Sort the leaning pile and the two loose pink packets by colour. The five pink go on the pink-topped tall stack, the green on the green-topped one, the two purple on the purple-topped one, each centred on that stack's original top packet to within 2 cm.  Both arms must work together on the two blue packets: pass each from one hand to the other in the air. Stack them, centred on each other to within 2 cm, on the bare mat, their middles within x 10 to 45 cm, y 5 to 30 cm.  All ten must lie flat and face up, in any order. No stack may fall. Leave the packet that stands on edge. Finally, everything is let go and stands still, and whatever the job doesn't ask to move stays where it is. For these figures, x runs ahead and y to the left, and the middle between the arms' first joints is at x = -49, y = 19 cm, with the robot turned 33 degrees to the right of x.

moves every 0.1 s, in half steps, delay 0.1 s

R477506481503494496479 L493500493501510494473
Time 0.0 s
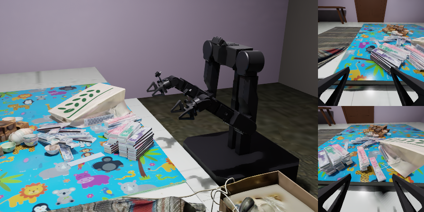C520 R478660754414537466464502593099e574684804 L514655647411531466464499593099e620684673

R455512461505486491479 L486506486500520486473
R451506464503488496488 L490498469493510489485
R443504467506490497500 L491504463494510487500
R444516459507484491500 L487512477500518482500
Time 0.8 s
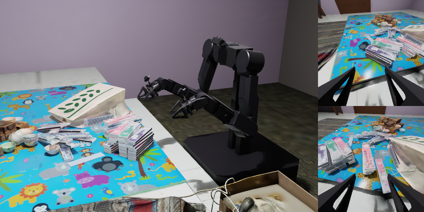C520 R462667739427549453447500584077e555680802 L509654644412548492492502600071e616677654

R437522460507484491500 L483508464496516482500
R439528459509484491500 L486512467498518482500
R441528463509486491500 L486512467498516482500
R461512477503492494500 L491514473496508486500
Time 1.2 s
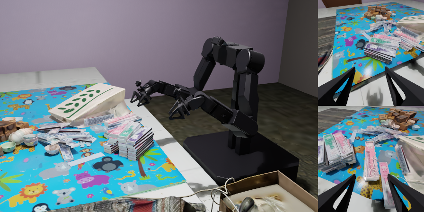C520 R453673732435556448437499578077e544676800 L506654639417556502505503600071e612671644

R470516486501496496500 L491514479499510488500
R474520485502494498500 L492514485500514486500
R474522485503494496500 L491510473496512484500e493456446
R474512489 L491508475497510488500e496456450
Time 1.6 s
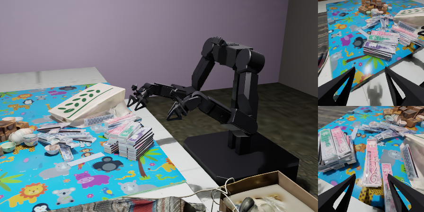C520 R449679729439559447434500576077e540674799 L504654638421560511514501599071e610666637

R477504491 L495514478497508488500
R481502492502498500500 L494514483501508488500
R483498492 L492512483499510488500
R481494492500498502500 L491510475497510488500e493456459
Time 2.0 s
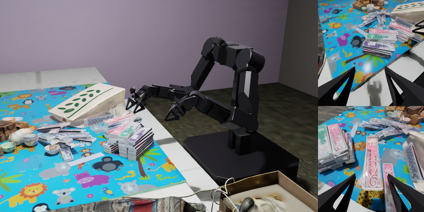C520 R448682728440560447434500575077e538673798 L502654636425565516522501597071e608659630

R483494492 L493510475498510486500e494450454
R483496494502498500500 L497514472496510484500
R485490496 L497512478499504490500
R483484496 L499514488
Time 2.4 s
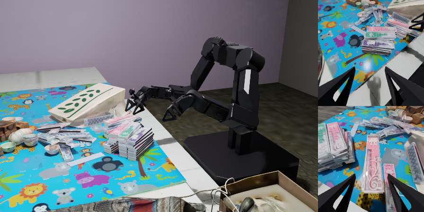C520 R447683727441560446433500574077e537673798 L501654633430568521529500596071e606653625

R486484498 L503514492
R488486498 L503512494
R488484498 L503512494
R488486498 L503510494
R488486498 L503510494
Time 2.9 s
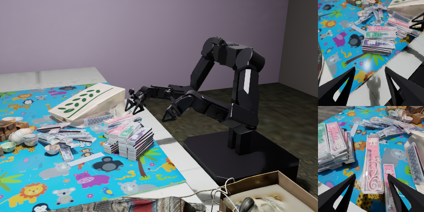C520 R447683727441561446433500574077e537672798 L501654633431569521529500596071e606653625

R488486498 L503508494
R488486498 L503508494
R488486498 L503508494
R490486497 L503506496
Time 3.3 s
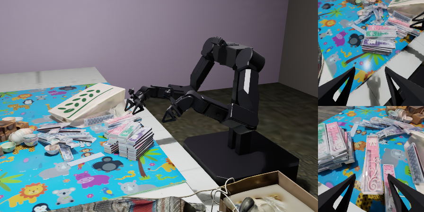C520 R446682727441560446433500574077e536672798 L501655633431570521529500596071e606652625

R496494499 L502504498
hold
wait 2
R500508500
R498516500
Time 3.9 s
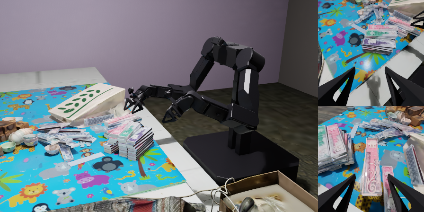C520 R445681727441560446433500574077e535671798 L501655632431570521528500596071e606652624

R500520502
R500518504
R502518504
R502522504
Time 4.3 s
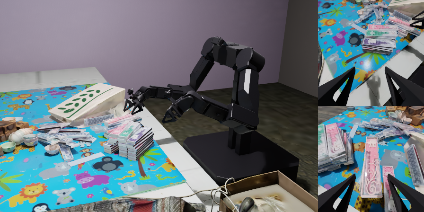C520 R445683727441560446433500574077e535671798 L501655632432570521528500596071e606652624

R504524503
R504522503
R506520503
R506518503
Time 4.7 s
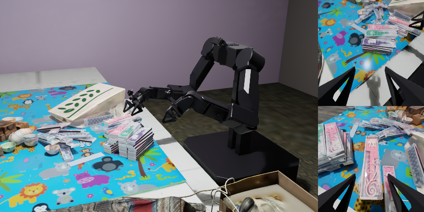C520 R444684727441559445433500574077e535671798 L501655632432570521528500596071e606652624

R506516503
R507516505
R507514505
R507516505
R507514505
R507514505
R507514505
R507514505
R507514505
R506514503
R504510501
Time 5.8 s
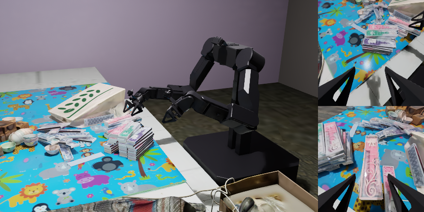C520 R444685727440559446433500574077e535671798 L501655632432570521528500596071e606652624

R506510501
R506510501
R504510503
R506510501
R504510501
R504510501
R506510501
R506510501
R506510501
R506510501
R506510501
R506510501
R504510501
R506514501
R506518501
R506520501
R506518501
